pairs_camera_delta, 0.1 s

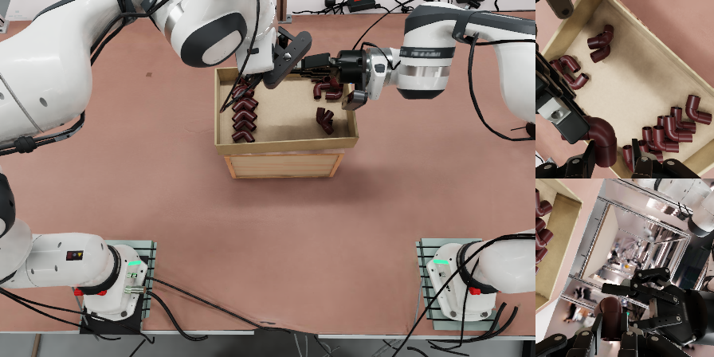R 51 -261 755, -100 0 2, -2 6 -100, 22. L 6 -255 765, 17 12 98, -66 75 2, 40. Camera 1047, -2 -32 -95

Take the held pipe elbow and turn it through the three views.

R: position x=-4 y=+6 z=+0 rotation rx=-0.2 ry=+0.0 rz=-0.5 grip=-22 | L: position x=+0 y=+0 z=+0 rotation rx=+0.1 ry=+0.3 rz=+0.5 grip=-1
